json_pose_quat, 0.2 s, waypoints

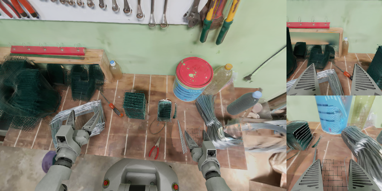R 458 -308 29, 78 5 -62, 6 -100 0, 88. L 514 241 181, 90 3 -44, 2 -100 -1, 119. Base. Camera 322 -86 857, 39 7 -92, 4 -100 -6
{"right": {"position": [0.458, -0.308, 0.029], "rotation": [0.015, -0.900, -0.027, -0.434], "gripper": 0.088}, "left": {"position": [0.514, 0.241, 0.181], "rotation": [0.013, -0.848, -0.006, -0.530], "gripper": 0.119}, "base": [0.000, 0.000, 0.000]}

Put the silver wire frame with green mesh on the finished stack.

{"right": {"position": [0.458, -0.309, 0.025], "rotation": [0.015, -0.900, -0.027, -0.435], "gripper": 0.089}}
